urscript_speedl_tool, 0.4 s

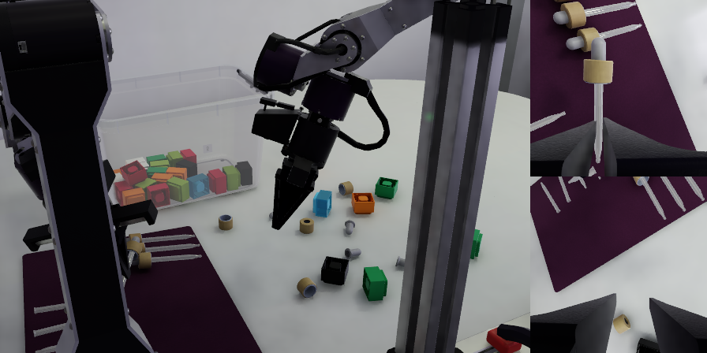R 21 423 711, -35 92 -16, 12 22 97, 28. L -178 463 642, 33 93 16, 94 -32 -13, 5. Camera 518, 0 46 89, 100 0 0

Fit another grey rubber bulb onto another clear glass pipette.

speedl(in_tool([-0.099, 0.062, -0.031, -0.15, -0.32, -0.58]), a=5) # right
rq_move(175) # right
speedl(in_tool([0.023, 0.019, 0.012, 0.17, -0.06, -0.69]), a=5) # left
rq_move(255) # left
